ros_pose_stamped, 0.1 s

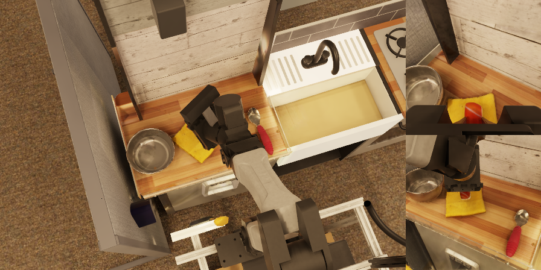R 298 53 52, 65 39 -65, 50 -87 -2, 21. Camera -32 150 1088, 29 -9 -95, -30 -95 0
pose: {position: {x: 0.2976, y: 0.0529, z: 0.0520}, orientation: {x: -0.878, y: -0.229, z: -0.403, w: 0.119}}
gripper: {position: 0.0206}

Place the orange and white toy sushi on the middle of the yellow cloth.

pose: {position: {x: 0.2939, y: 0.0531, z: 0.0410}, orientation: {x: -0.881, y: -0.225, z: -0.398, w: 0.121}}
gripper: {position: 0.0101}
